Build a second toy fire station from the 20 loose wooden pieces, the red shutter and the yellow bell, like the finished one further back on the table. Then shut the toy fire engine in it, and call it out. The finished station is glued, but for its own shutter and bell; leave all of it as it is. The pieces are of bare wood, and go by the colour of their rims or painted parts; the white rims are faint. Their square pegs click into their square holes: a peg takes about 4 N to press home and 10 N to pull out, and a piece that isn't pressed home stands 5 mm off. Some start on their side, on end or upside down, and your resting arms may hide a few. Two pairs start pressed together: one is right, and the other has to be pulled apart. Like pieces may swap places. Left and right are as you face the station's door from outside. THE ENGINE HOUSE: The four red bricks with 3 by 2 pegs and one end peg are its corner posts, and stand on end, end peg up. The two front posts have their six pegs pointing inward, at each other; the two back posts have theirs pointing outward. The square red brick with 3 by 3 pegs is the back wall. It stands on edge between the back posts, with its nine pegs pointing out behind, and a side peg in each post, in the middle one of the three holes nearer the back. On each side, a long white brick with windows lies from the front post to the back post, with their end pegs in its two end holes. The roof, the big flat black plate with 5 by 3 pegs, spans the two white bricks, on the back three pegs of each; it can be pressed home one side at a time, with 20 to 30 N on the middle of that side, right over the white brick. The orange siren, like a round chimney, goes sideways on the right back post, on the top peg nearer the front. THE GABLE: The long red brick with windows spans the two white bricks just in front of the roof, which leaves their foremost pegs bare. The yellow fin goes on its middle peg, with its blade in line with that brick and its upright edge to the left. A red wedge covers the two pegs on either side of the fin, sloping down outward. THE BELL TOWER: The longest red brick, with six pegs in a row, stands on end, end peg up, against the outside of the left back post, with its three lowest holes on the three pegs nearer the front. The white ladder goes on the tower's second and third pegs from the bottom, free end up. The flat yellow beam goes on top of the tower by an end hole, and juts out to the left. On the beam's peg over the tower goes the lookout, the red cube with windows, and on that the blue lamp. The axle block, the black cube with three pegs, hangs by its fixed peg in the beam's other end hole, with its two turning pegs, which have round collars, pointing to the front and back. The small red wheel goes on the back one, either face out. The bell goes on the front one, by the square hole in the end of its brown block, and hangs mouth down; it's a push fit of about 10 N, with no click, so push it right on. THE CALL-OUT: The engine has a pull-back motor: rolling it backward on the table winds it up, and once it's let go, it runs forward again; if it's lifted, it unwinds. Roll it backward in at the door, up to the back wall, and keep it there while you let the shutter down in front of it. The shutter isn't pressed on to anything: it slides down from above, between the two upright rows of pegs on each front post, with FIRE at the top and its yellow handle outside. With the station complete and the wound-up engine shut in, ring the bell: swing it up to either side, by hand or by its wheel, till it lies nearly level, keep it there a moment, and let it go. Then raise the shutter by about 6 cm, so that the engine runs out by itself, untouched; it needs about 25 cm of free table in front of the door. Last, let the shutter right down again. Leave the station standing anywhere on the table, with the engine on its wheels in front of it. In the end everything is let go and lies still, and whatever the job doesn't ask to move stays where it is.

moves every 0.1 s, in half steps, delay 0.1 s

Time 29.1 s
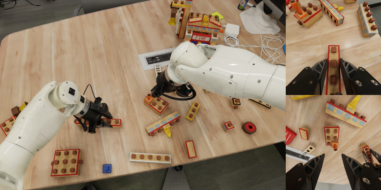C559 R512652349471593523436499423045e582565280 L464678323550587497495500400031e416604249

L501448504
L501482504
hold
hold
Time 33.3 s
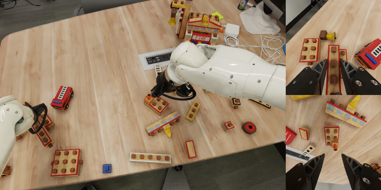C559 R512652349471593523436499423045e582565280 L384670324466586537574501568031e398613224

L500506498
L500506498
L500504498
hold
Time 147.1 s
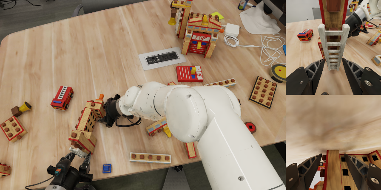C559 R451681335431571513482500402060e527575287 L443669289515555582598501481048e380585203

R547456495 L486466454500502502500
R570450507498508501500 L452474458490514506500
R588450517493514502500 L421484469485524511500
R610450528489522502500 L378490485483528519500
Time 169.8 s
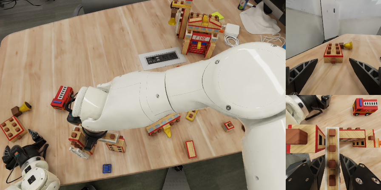C559 R456656301472596505519500598032e539554287 L371678306431526568570501571089e391611207

R502504499
R502504500
R502504500
R502506500
R500506500e491492496
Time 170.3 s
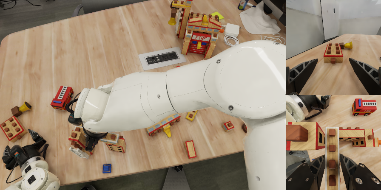C559 R456656301472596506519499598032e539553287 L371678306431526568570501571089e391611207

R502506500e491490496
hold
hold
R500502498499498498490
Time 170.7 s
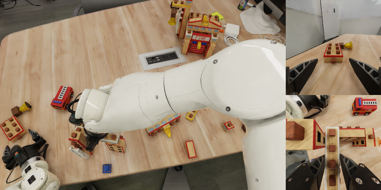C559 R457657301472596506520499598032e538552286 L371678306431526568570501571089e391611207

hold
R502502500501500496490
R502504500
hold
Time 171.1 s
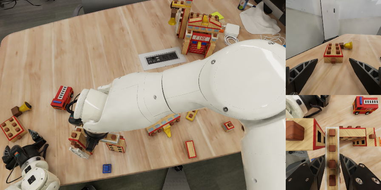C559 R457657301473596506519499598032e537552286 L371678306431526568570501571089e391611207

Re487492495
Re487492495
hold
hold
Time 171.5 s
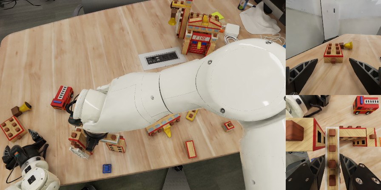C559 R457658301474596506519499598032e536551286 L371678306431526568570501571089e391611207

hold
hold
R500502500499500498490
R500502498
R502504499
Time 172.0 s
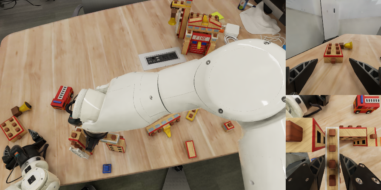C559 R457658301474597505519500598032e535551285 L371678306431526568570501571089e391611207

R502506499
R502508499
R505508497
R505508497
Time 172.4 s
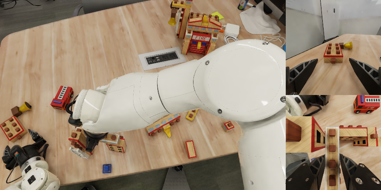C559 R457658301474596506519499598032e535551285 L371678306431526568570501571089e391611207

R505510497
R507512498e490498498
R507514496e490498498
R509514496499500496490
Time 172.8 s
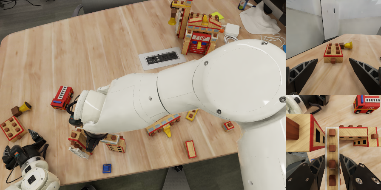C559 R457659301473596506519499598032e535551285 L371678306431526568570501571089e391611207

R509514496
R509512496
R509510496
R509510496
R509510496
R509510496
R509510496
R505506497
R500502500
hold
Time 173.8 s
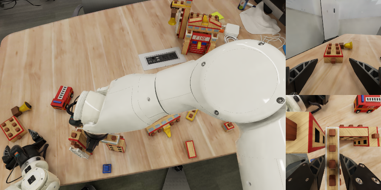C559 R457659301474596506519499598032e534550285 L371678306431526568570501571089e391611207

hold
hold
hold
hold
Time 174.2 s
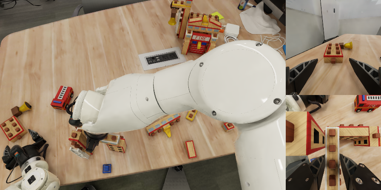C559 R457660301475597505519500598032e533550285 L371678306431526568570501571089e391611207

hold
R500500500500500502519
R500500500500500502519
R500500500500500500516
hold
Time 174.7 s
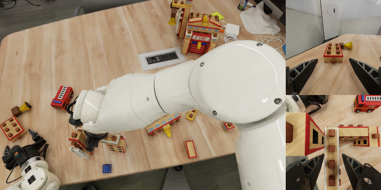C559 R457660301475597505519500598048e534551285 L371678306431526568570501571089e391612207

hold
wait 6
L486504515
L473508528
L465508535
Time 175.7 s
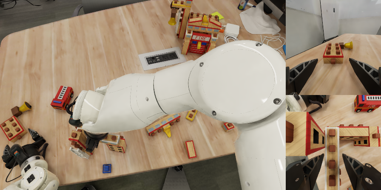C559 R457660301475597505519500598049e533551285 L369679308432526568571501571089e391612208

L465508533
L474506525
L481506518
L489506512
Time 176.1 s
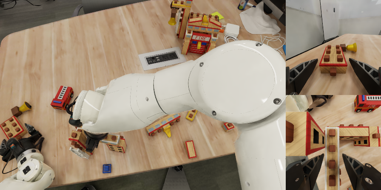C559 R457660301475597505519500598049e533551285 L363680314431526568570501571089e393613211

L492506506
L498506501500500500460
L500506498500500500460
L503508497500500500460
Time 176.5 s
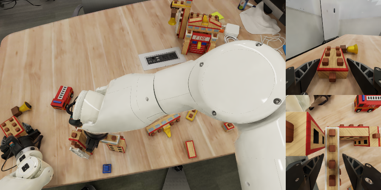C559 R457660301475597505519500598049e533551285 L362680315431525568570500571069e394613213

L503508497500500500460
L503508497498500500460
L503510497498500500460
L503496497
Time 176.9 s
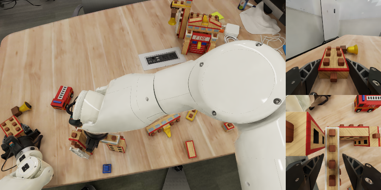C559 R457660301475597505519500598049e533551285 L362679315431525568570500571063e393613212

L503482497
L502450499
L500426502
L501444506
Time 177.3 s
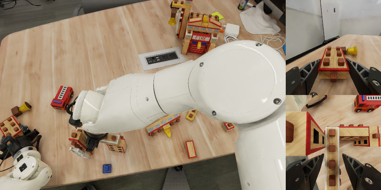C559 R457660301475597505519500598049e533551285 L362674314431526567570501571063e391611211

L501478506e496498491
L501496502e502506492
hold
hold
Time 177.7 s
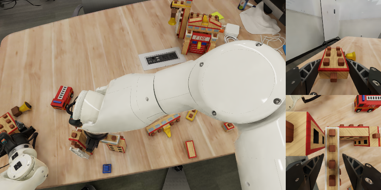C559 R457660301475597505519500598049e534550285 L362670315431526568570500571063e390609209

hold
hold
R504486499 L511484505503512503490
R507474498 L521472505506520508490
R512452501 L533458500509532513490
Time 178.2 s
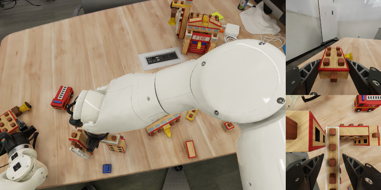C559 R458658300475597505519500598049e535549285 L364667316434523572574500567063e389608207

R518440500502496500500 L549450503513542513490
R547444519507484498500 L555436501517550516490
R574454534510474492500 L561430502518556519490
R603468551513466487500 L561426502518556521490
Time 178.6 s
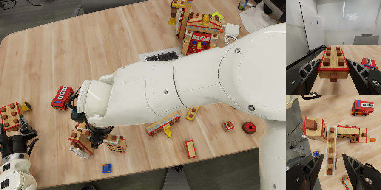C559 R465648302476597505511497599049e542542283 L375654318461507592592503539063e384601200

R616474558516458485500 L561426502518556521490
R623478562518456484540 L561424504520556521490
R623476562518456484540 L556422505519554523490
R623480560516458483528e565482476 L554426505518552527490
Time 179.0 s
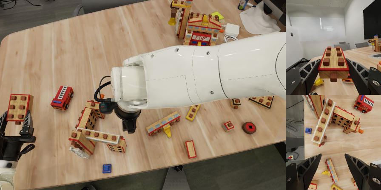C559 R488643314483598510478486597073e554534278 L391639319504491599599515498063e382595195

R625486563518458484508e571492478 L554426507520552529490e500500500
R621494560516458485500 L562452509519550533490e506520516
R624496558516458483500 L571476511521546534490
R625498561516460483500 L584494512518548535490
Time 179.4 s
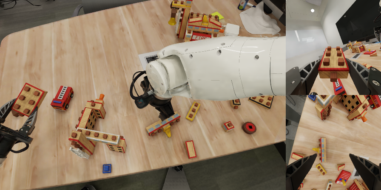C559 R512640326489598518446479581090e567531273 L406627320545484588585539464063e382595197

R625500561516458483500e565512478 L585494514518548535490
R627500563518458486500e569520477 L583494516518546535490
R623500560516460485500 L585496516518546537490e527532568
R623504560516460483500 L585496516519542542490e528526562
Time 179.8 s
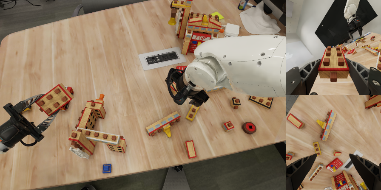C559 R537641338493596527420478556090e579533269 L426628321578491563553564444063e385600209

R623508562518458486500e556532482 L580492517521538542490
R622534558516458485500e555548493 L583492516520538546490
R615554554516460485500 L585492516520536546490
R612568547514458483500 L587494513520538546490
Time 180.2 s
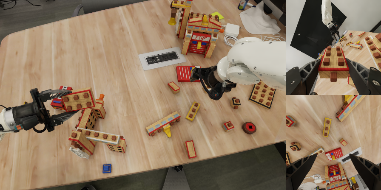C559 R561644351492592537404482523090e588540266 L444629323592514537510582444063e391601222

R614568548514458483500 L589494513517538547490e537494568
R607566544514462485500 L589492515519538548490e545490570
R599562540513464487500e509566521 L589488515520538544490
R579550531509470488500e504560519 L587492513519536548490
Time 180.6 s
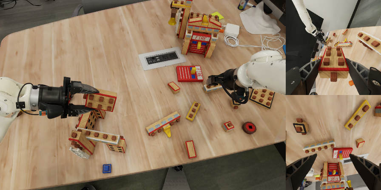C559 R582657361489589545401492491090e590551270 L462629325589544514465584459063e398598236

R564540525507478489500 L587498513519532550490
R540524522506484493500 L578506510523530551490
R530518513503490495500 L568516508524528553490
R513508507503496497500 L538544503524524555490
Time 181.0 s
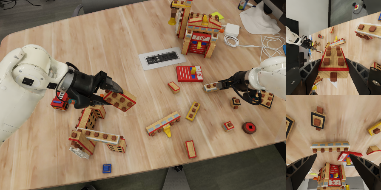C559 R593664366487587547403498476090e590560273 L477631328568573505428567483063e408592249

R503502503 L516566500524522553490
L502584499524518555490
R499498504 L505586495524520553490
L506580491521520548490
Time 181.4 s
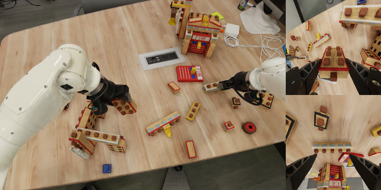C559 R595665366487587548403500475090e590561274 L479645329533593514406533505063e415592254

L504576493520516546490e523496514
L506570493514512534490e520492513
L501566496510510525490
L500550498504504511490
